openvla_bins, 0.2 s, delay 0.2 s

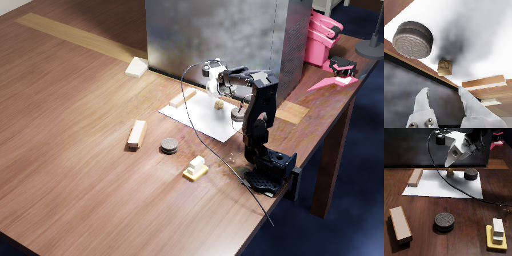R 69 -87 1376, -15 25 96, -95 24 -21, 38. Camera 833, 0 -79 -62

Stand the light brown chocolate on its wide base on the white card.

128 131 128 136 124 133 87
